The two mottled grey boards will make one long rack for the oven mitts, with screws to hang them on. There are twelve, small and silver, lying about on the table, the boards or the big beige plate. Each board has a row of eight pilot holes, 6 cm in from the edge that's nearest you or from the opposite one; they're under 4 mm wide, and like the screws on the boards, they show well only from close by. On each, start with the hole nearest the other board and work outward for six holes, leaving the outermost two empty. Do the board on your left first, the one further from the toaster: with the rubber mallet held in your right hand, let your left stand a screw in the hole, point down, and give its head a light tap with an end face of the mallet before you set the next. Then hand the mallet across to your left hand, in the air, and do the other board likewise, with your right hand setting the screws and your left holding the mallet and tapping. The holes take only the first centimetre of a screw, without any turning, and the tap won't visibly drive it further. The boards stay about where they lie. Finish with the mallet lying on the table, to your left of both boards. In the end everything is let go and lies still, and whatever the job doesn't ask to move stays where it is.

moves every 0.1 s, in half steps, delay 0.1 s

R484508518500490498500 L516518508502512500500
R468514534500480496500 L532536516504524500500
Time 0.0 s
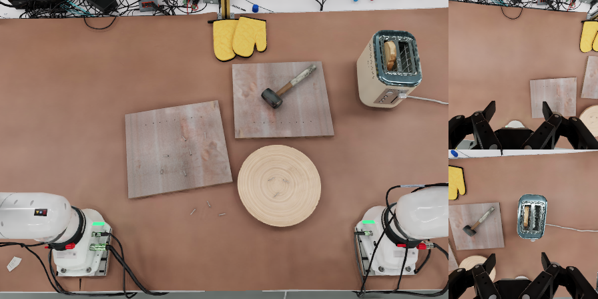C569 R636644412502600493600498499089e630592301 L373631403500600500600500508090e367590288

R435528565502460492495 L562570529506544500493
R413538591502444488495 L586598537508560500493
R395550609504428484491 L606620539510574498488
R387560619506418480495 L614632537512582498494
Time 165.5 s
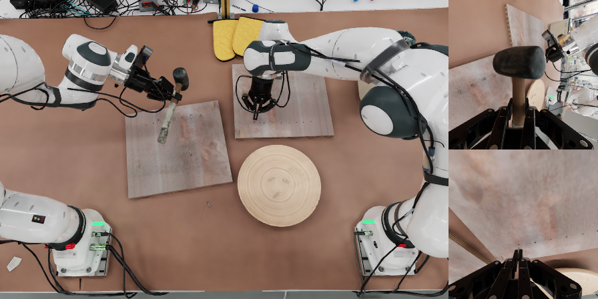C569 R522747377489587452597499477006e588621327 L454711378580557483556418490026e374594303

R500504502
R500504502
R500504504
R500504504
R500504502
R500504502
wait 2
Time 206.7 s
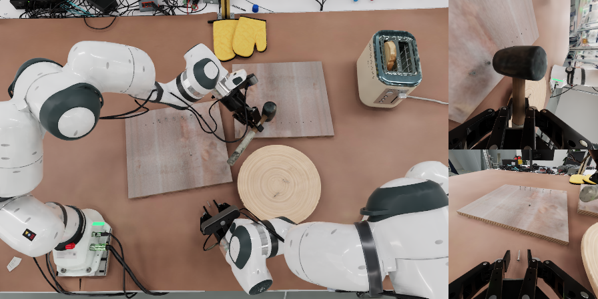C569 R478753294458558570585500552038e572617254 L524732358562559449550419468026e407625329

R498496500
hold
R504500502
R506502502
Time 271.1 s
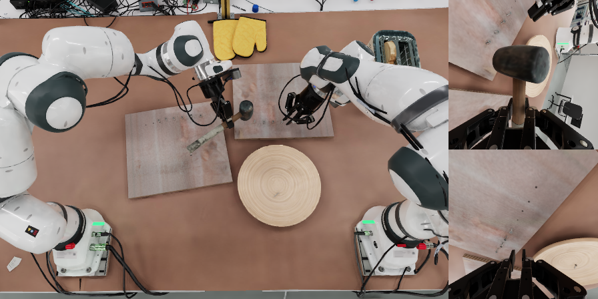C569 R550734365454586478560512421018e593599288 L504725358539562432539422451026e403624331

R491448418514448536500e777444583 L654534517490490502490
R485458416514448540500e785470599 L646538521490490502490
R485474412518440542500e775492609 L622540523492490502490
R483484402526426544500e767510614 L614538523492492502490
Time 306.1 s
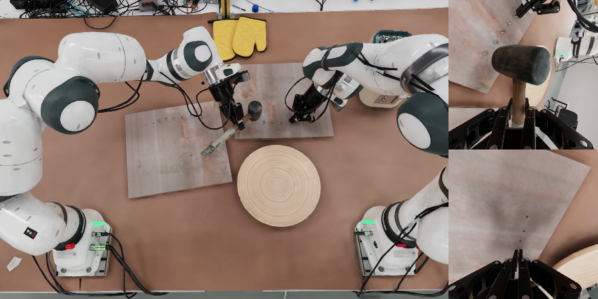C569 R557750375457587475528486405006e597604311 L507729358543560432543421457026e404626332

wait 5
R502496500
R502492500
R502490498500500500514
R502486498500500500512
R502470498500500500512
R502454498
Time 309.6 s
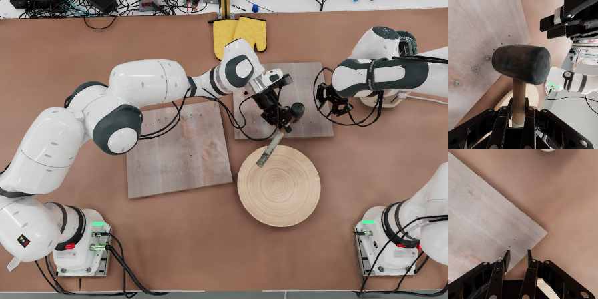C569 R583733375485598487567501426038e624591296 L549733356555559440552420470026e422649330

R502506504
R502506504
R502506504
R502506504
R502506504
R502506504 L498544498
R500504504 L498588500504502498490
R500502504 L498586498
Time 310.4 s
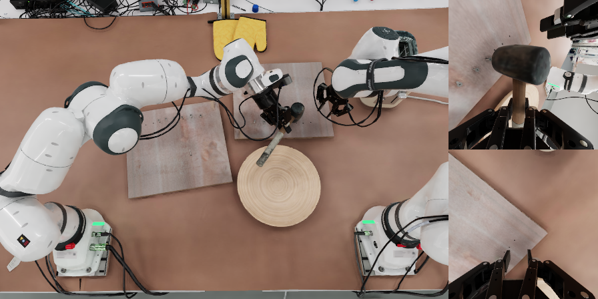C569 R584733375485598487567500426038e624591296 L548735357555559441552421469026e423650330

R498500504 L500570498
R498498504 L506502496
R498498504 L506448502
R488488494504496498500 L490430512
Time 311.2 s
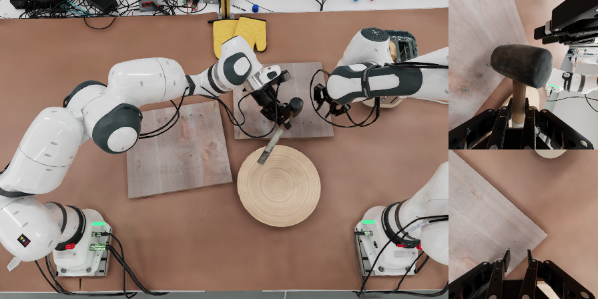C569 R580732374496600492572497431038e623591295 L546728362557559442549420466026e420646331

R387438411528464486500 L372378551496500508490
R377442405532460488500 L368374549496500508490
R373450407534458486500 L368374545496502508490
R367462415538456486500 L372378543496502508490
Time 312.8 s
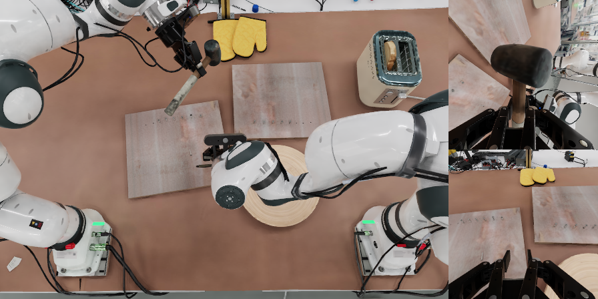C569 R485731342491572569599502511038e581606286 L471686384557558442550419469026e383607323

R362542519530476502500 L446504464500504506490
R380538519526480502500 L472504470500504506490
R396536517524484502500 L482504476500504506490
R424536517518490502500 L484504480500504506490
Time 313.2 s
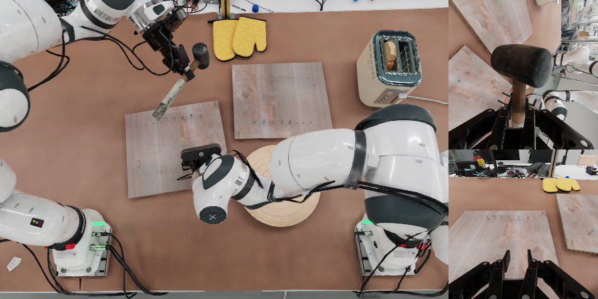C569 R466739342481563575597501523038e568618286 L467686381557558442550419469026e381604320

R444538519516492502500 L484502480500504506490
R468536520512496502500 L486502482502504506490
R484532522510498500500 L486500486502504506490
R492522520506500500500 L490500490
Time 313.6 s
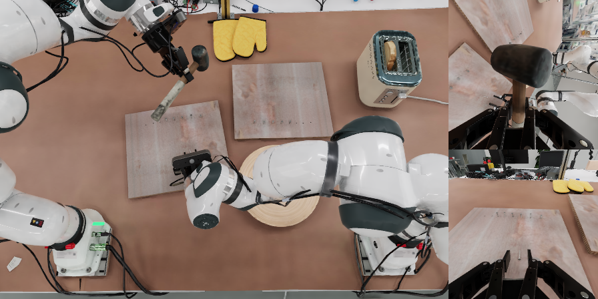C569 R460747342478559577596501527038e562626286 L465686379555559441551420468026e380603319

R496512518 L494500496
R498500516
R500494516
R500490516 L502502504
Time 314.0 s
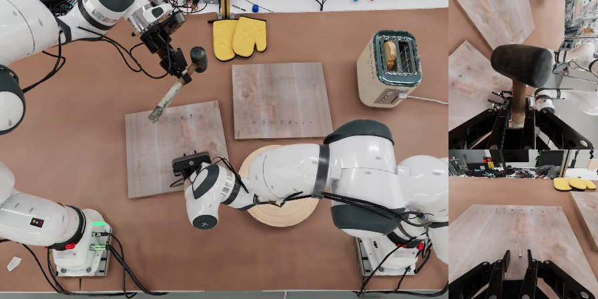C569 R459750342478559577596501527038e560629286 L464686378554560441552421467026e380602318

R502488516 L502502504
R502488516 L502502504
R502490512 L502502504
R502492508 L502502504
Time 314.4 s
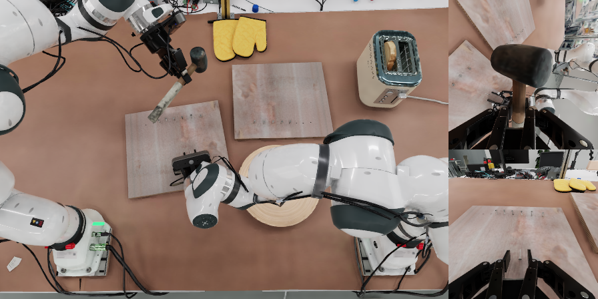C569 R459749344478558578596501527038e560629286 L464686378554560441552421467026e380602318

R502496502 L502502504
R502496500 L502502504
L502502504
L502502504
L502502504
L502502504
L502500504
L502500504
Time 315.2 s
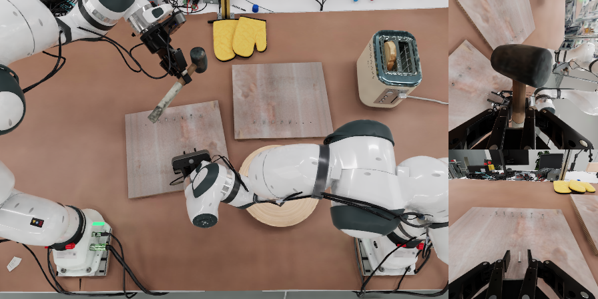C569 R459749344478558579596501527038e560629286 L464686378554560441552421467026e380602318

L502498504
L504498504
L504498504
R502506498500500500480 L502498504
R502512496500500500480
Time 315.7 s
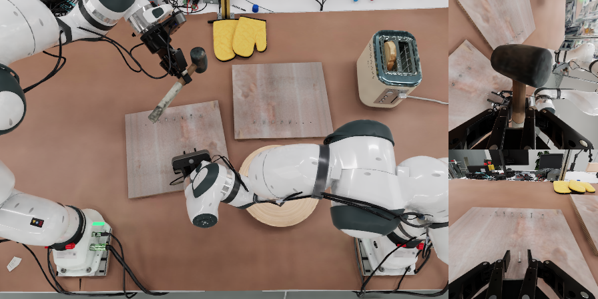C569 R459749344478558579596501527036e560629286 L464686379554560441552421468026e380603318

R502516496500500500482
R502520496
R502524496
R502528498
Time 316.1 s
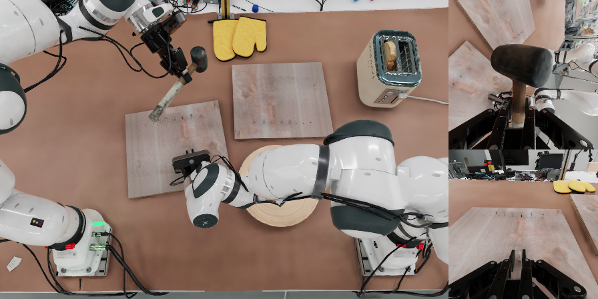C569 R459749344478557579596501527018e560629286 L465686379554560441552421468026e380603318

R502526498
R500522498
R498516498
R498514498
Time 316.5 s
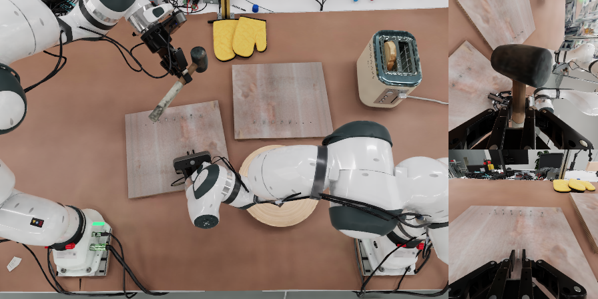C569 R460751344478558579596501527018e559629286 L465686379554560441552421468026e380603318

R498512500
R496512500
R496510500
R494506500
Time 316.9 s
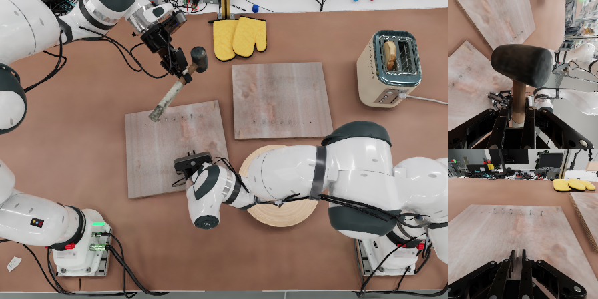C569 R460752344478558579596500527018e559630286 L465686379554560441552421468026e380603318

R494504500
R496504500
R496504500
R498504500
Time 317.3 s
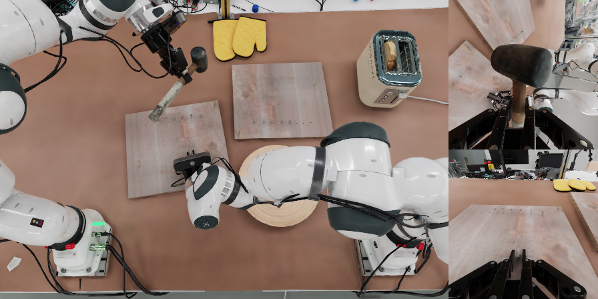C569 R459752344478557579596501527018e559630286 L465686379554560441552421468026e380603318

hold
R502504500
R502504500
R502504500
R502504500
R502504500
R502504500
R502504500500500500482
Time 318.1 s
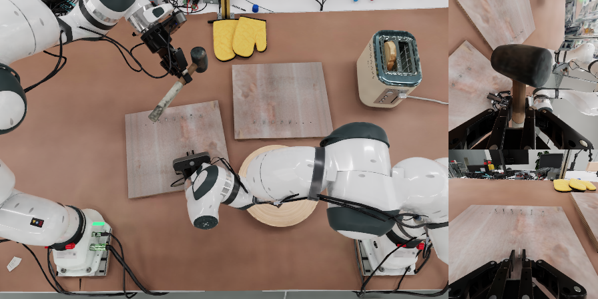C569 R459752344478557579596501527018e559631286 L465686379554560441552421468026e380603318

R502504500500500500482
R502504500500500500483
R500504498498500500494
R500486498498500500494
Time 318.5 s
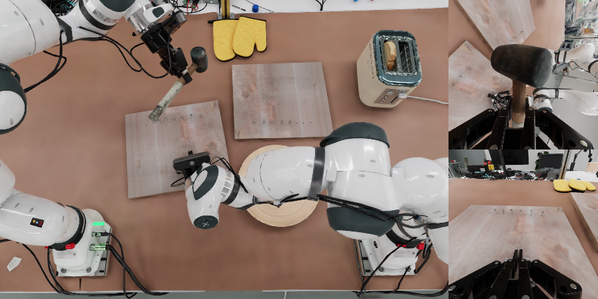C569 R459752344478557579596501527006e559630286 L465686379554560441552421468026e380603318

R500470498498500500494
R502454498
R502438498
R514430502494504498494
R526428506490508496494
R556428513476514492494
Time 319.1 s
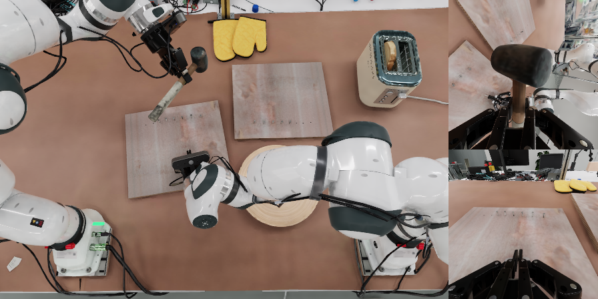C569 R458748344478558579597502526006e560628286 L465686379554560441552421468026e380603318

R582430519464520488494
R608428523454526488494
R624424525446530488494
R636422523442530491494
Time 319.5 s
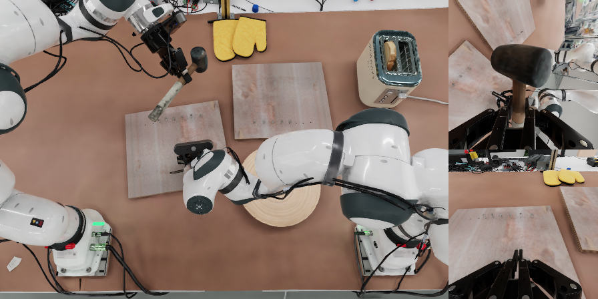C569 R468743349491573568599502512006e567621291 L465686379554560441552421468026e380603318

R644424521438532493494
R650430519438532497494
R654434517436532499494
R658440515438532505494
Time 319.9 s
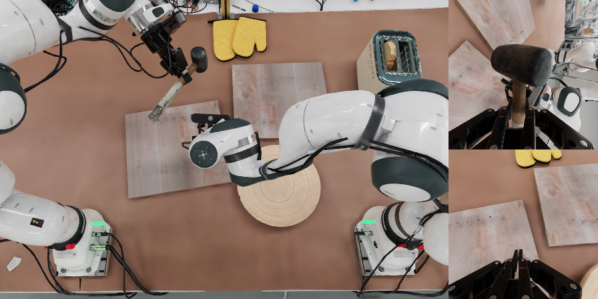C569 R486737356503590543600501491006e580610300 L465686379554560441552421468026e380603318

R660444515438532509494
R660450515440534513494
R662454513442534515494
R660460513446532518494
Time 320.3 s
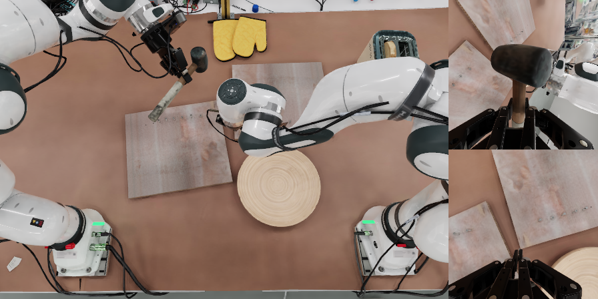C569 R508733363503599511595500470006e593603305 L465686379554560441552421468026e380603318

R658464511448532520494
R656470507452530522494
R650474505454530524494
R644478505460528524494
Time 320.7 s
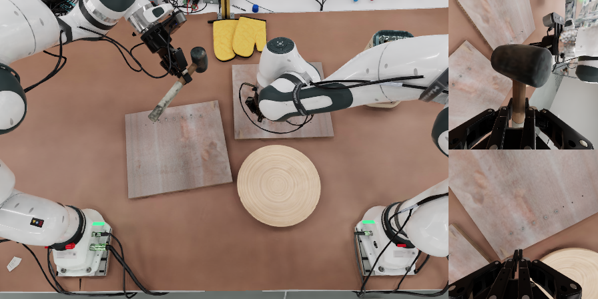C569 R531733370493599486587499451006e604599308 L465686379554560441552421468026e380603318

R636482505462526526494
R620484503468522526494
R606484501472520526494
R588486497478516524494
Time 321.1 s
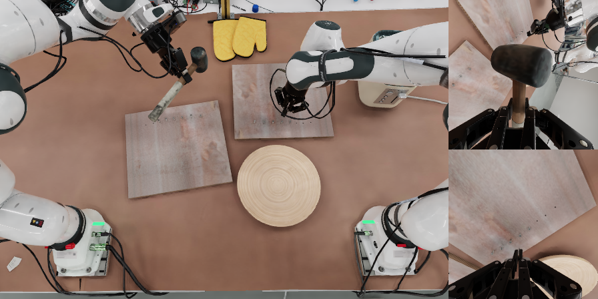C569 R552735376480594472578498437006e611598311 L465686379554560441552421468026e380603318

R572490495480514522494
R548500490486508520494
R530510488488506518494
R510522486492500516494
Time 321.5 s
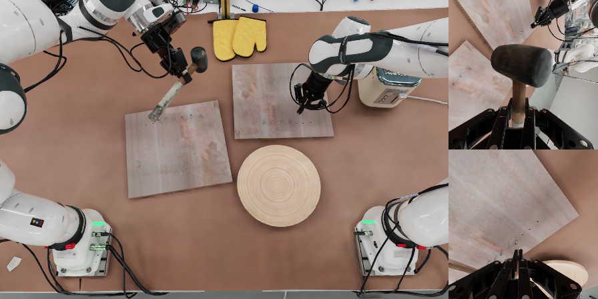C569 R564737378471590467571498430006e615599314 L465686379554560441552421468026e380603318

R498532484494498512494
R488532484496496512494
R484530488500496510494
R482518492500494510494
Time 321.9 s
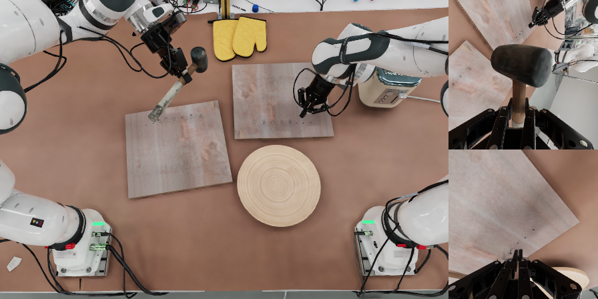C569 R567745377470589465570496429006e614601318 L465686379554560441552421468026e380603318

R480508494502494510494
R478494494502494512494
R476486496502494512494
R476480496502496512494
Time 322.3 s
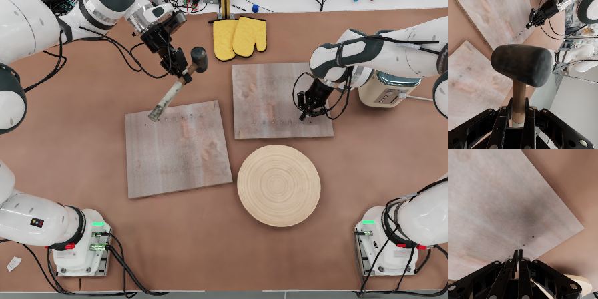C569 R567749377470589465571496429006e614603320 L465686379554560441552421468026e380603318

R476478496502496510494
R476478496502496510494
R476478494502494510494
R480480494500496510494
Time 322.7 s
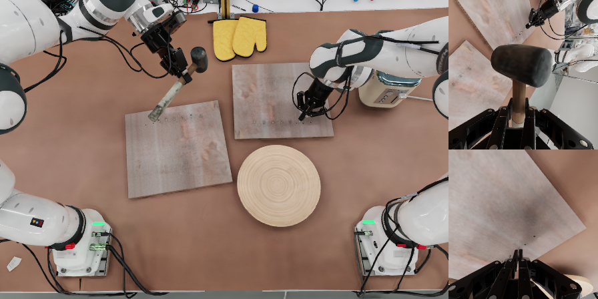C569 R566748377469588465571498430006e614603320 L465686379554560441552421468026e380603318

R488482494500496506494
R496484494
R502486494
R504488494
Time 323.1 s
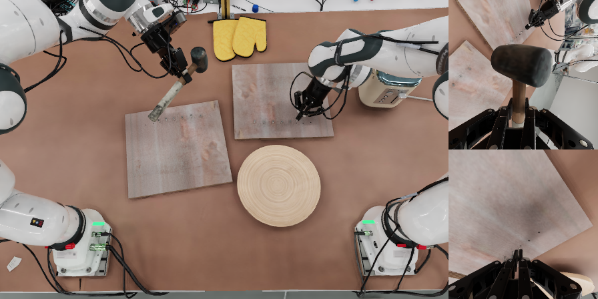C569 R564747377467588465573500431006e614603320 L465686379554560441552421468026e380603318

R504492496
R504498496
R504502494
R502504494
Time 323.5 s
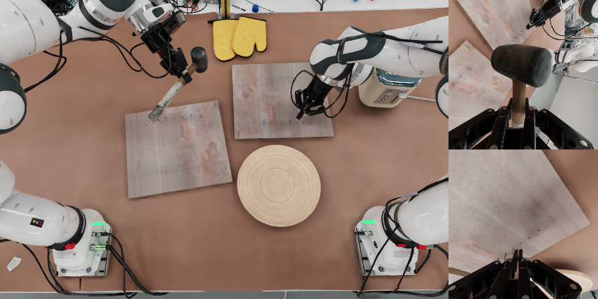C569 R564745377466587465572500431006e614602319 L465686379554560441552421468026e380603318

R502504494
R502504498
hold
hold
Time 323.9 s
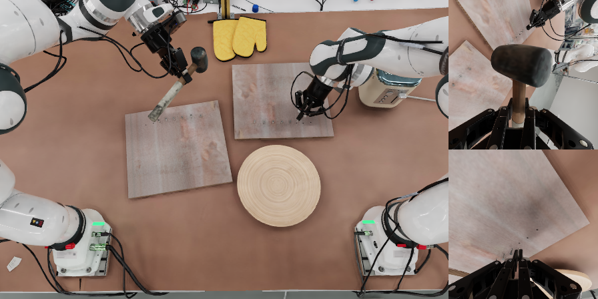C569 R564746376467587464573499431006e614602319 L465686379554560441552421468026e380603318

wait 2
R502504500
R504508500
R502510498
R502510498
R500510500
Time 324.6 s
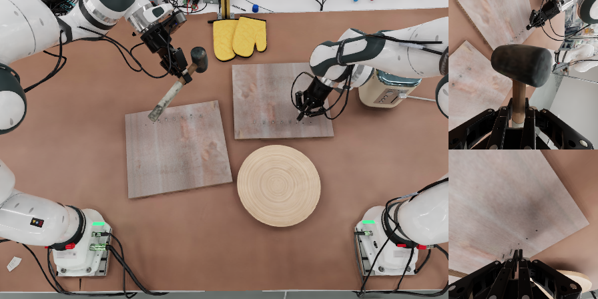C569 R564746375467587464572499431006e614602319 L465686379554560441552421468026e380603318

R500508502
R498508502
R498508502
R498508502
R498508502
R498508502
R498508502
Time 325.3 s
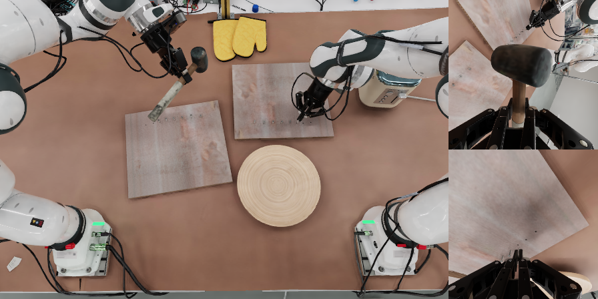C569 R565747375467588465573500431006e614602319 L465686379554560441552421468026e380603318

R496508502
R496508502
R496508502
R498506504
R498502504
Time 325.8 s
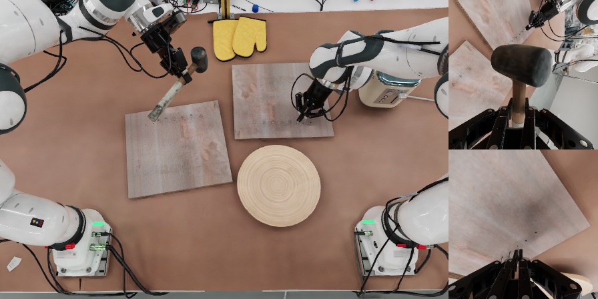C569 R565748375467587464573499431006e614603320 L465686379554560441552421468026e380603318

R498500504
R498498506
R498498506
R498498506
R498500504
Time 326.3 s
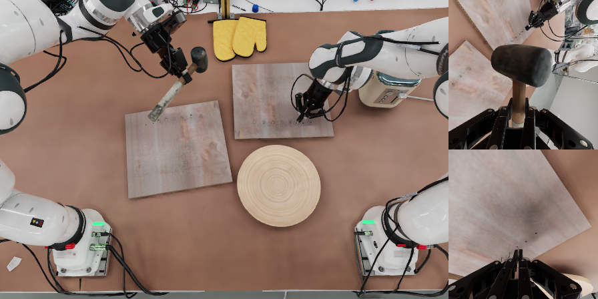C569 R565748375467588465573500431006e614603320 L465686379554560441552421468026e380603318

hold
hold
R500504500
hold
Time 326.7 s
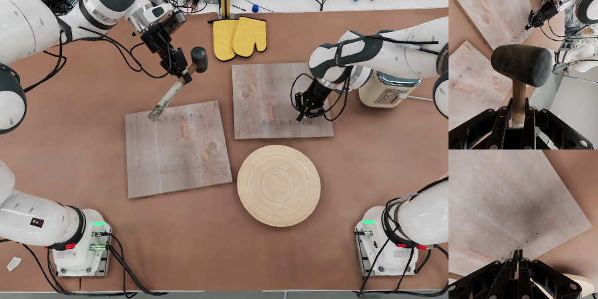C569 R564748376467587465572500431006e614603320 L465686379554560441552421468026e380603318

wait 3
R500502498
hold
hold
R500504498
R500504498
R500506498
R502508498
R502512498
R502514498
R502516498
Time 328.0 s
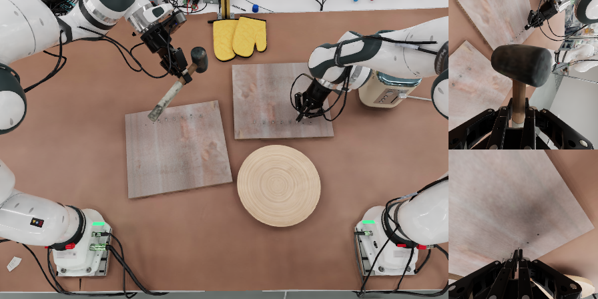C569 R564749376467587465572500431006e613604321 L465686379554560441552421468026e380603318

R502516498
R500510498
R500506498
R500502498
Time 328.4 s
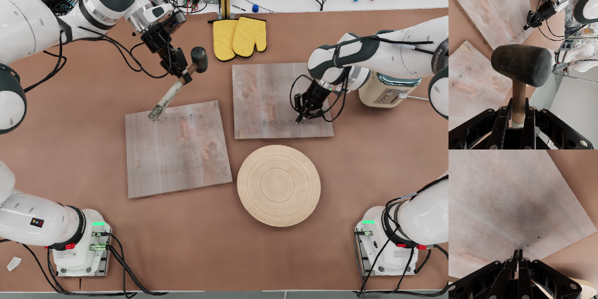C569 R564751376467587464572500431006e613605322 L465686379554560441552421468026e380603318

R500502498
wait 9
R502498498
R502494498
R502492498500500500514
R502490498500500500512
R502474498500500500512 L520508494
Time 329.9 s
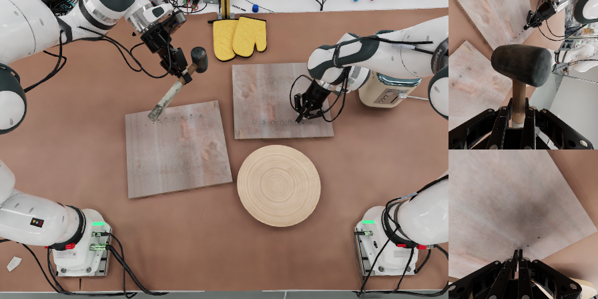C569 R564751376467587464572500431018e613605322 L465686379554560441552421468026e380603318

R502458500 L540518490
R504440500 L574534483500496500490
R504422500 L604550479500494500490
R516418498504496494505 L630564475498492500490
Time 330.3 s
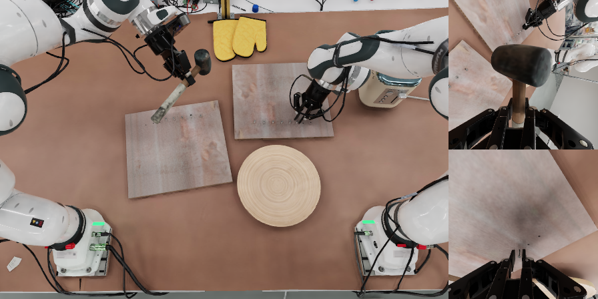C569 R563749376466587464573501432018e613604321 L470689376554561442553422467026e382603318

R532424498508492490505 L648570473496492498490
R568430495522480476520 L654574475494490498490
R598436489534470468515 L656574477494490498490
R624440487548460462532 L656572481494490498490
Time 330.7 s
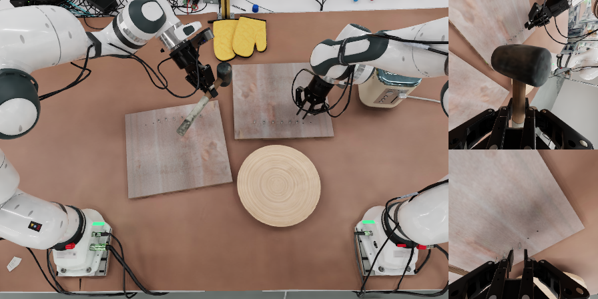C569 R569742378475592469580501439038e616599314 L489698369554561443555422469026e389606320

R634438483558456463518 L658568485496490498490
R622442479554460468526 L660566489496490496490
R606446475548466476513 L662566489496490496490
R570456477532480486509 L664566489494490496490
